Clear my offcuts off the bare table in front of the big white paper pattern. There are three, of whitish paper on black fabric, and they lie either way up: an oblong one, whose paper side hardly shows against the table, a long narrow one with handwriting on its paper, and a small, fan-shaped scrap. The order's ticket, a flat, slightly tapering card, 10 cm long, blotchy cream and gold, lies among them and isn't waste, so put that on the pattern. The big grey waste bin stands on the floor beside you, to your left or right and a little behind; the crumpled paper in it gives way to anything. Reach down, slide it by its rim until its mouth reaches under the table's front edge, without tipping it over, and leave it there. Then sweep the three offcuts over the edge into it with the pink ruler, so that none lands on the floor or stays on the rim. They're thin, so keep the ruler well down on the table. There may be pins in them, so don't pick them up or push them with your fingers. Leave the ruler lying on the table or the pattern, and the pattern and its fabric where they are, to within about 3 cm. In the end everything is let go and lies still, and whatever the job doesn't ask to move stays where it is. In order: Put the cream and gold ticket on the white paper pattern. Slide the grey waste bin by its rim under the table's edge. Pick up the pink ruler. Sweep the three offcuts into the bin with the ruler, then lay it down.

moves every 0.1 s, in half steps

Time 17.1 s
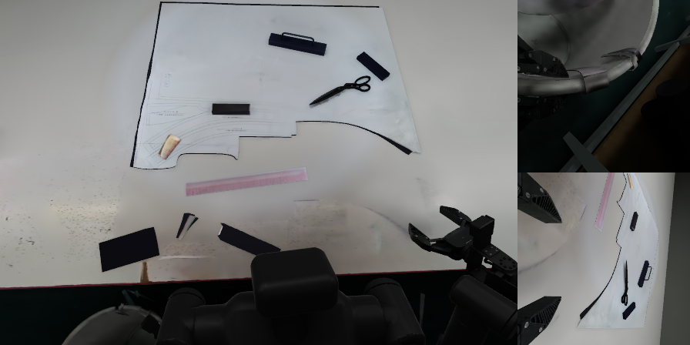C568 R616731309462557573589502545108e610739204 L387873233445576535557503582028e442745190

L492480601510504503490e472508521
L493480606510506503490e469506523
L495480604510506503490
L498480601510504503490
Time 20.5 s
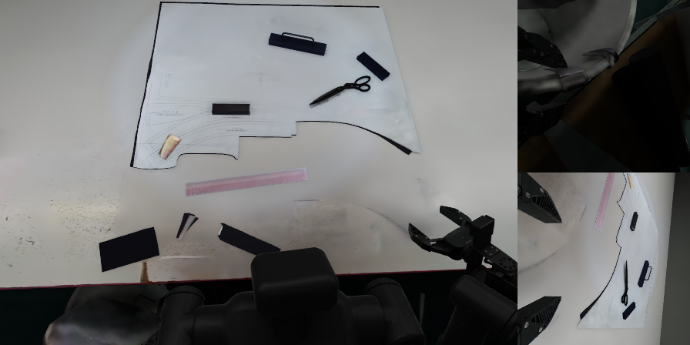C568 R616731309462557573589502545108e610739204 L384863289443568545560498580060e434753208

L506508493
L512520478493498496500
L516530465491498494500
L516532465491498494500
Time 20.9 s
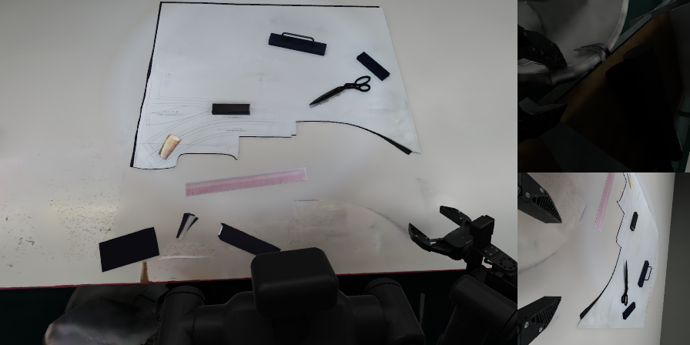C568 R616731309462557573589502545108e610739204 L384861292442566548561496579062e433753209

L516532463489498493500
L517532461489498493500
L512522472493498496500
L509516480495498497500
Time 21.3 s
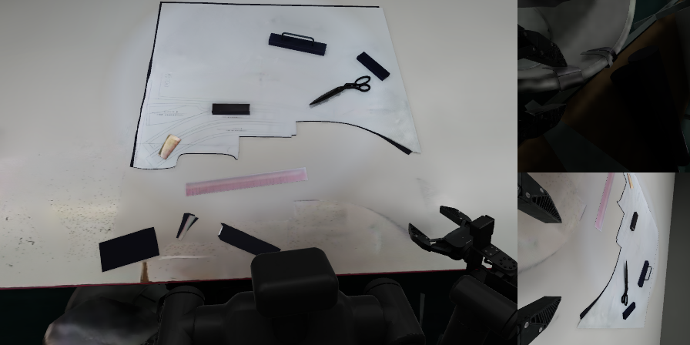C568 R616731309462557573589502545108e610739204 L385864288443569545560498580062e433753208

L507510489
L503506495
L501502496
hold
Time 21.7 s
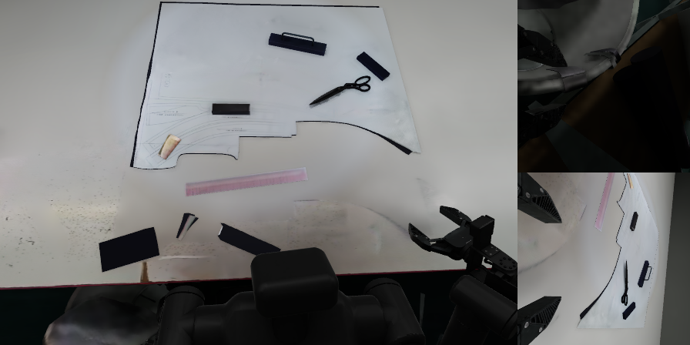C568 R616731309462557573589502545108e610739204 L385865287444570544560498580062e434753208

hold
hold
hold
R500500500500500500466 L509490480
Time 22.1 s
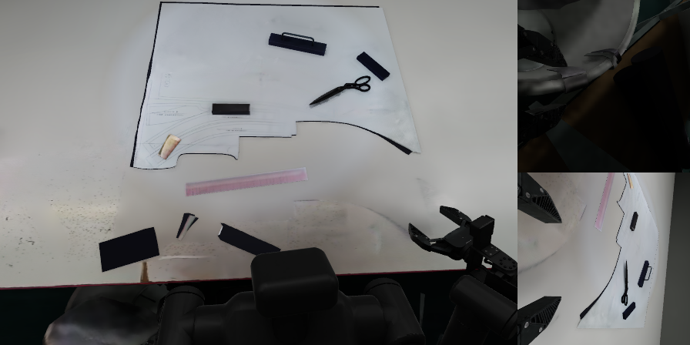C568 R616731309462557573589502545106e610739204 L386864287444570544560498580062e434753207

R500500500500500500466 L517480459
R500500500500500500471 L512486414
R500500500500500500487 L503492385
L500498366
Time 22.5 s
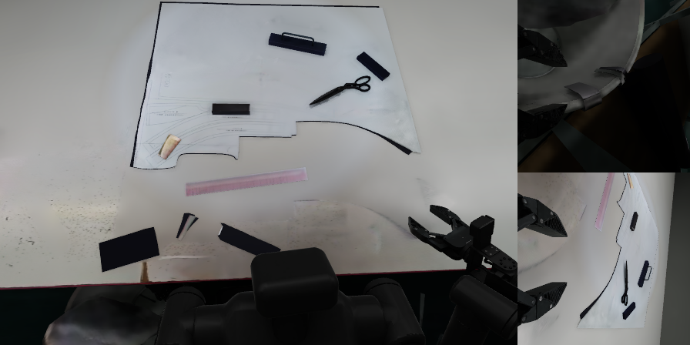C568 R616731309462557573589502545075e610739204 L388862273444570545560497580063e434748197

L503500364
L502492374499502502500
L500488374
Re503492490 L501466393496510501500
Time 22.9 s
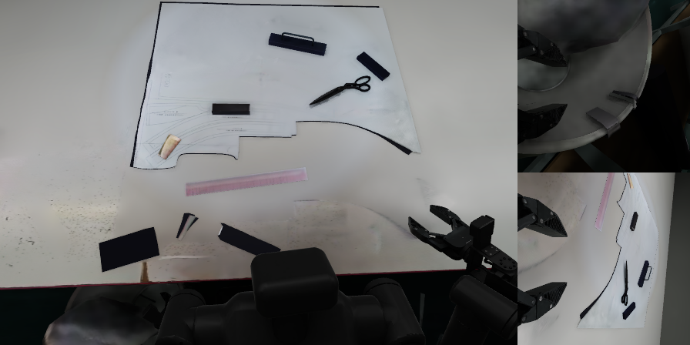C568 R616731309462556573589502545075e610739204 L390860246445570546562498578063e436739184

Re505490489 L502446414496518501500
L499412448498530501500
L502392468498538501500
L504372486498544501500
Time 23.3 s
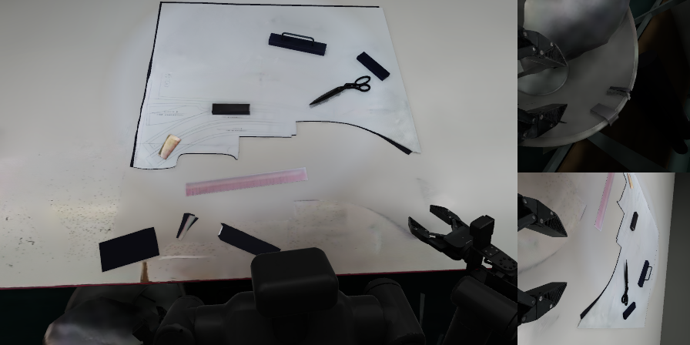C568 R616731309462557573589502545075e611738203 L391844237454570554576499565063e429722174

L506364491496548501500
L507360496496550501500e439348488
L508362494496550501500e454348500
R485506509499494496500 L504360493495548503500
